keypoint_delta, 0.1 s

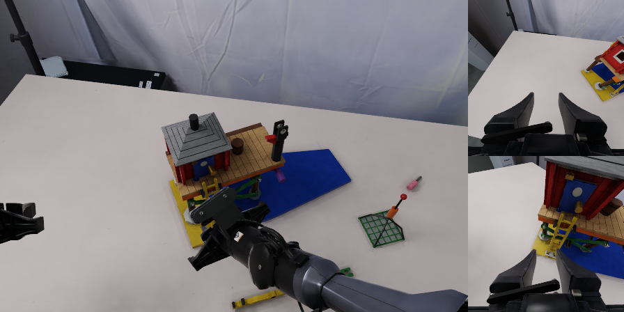R -36 620 315, -42 67 61, 77 -8 63, 35. L -361 519 288, 0 70 71, 100 0 0, 45. Camera 734, 0 79 61, 100 0 0

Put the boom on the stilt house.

R510497498507520467486517475 L500500500505500500496500500
